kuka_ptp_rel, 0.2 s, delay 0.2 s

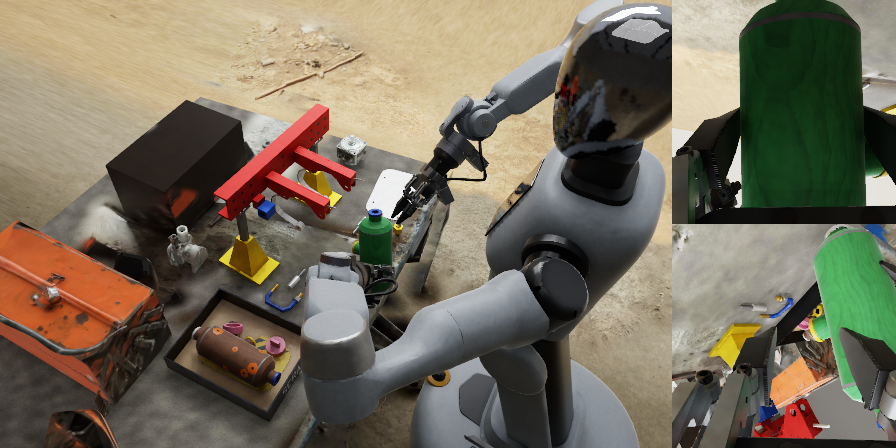R joints -123 -13 64 130 -76 18 2, 350 -80 189, 30 72 -63, -59 65 48, 44. L joints 131 36 -67 -117 106 -7 -24, 342 43 141, 2 -74 -67, 97 18 -16, 76. Camera 40 778 1189, 32 -58 -75, -87 -49 1

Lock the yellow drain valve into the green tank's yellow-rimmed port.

R: PTP_REL {A1 0.35, A2 -7.50, A3 1.39, A4 -2.32, A5 18.41, A6 -0.87, A7 -13.55}
R: GRIP(42.4)
L: PTP_REL {A1 1.23, A2 -2.66, A3 -1.13, A4 -2.54, A5 -13.44, A6 -3.41, A7 5.28}
L: GRIP(34.8)
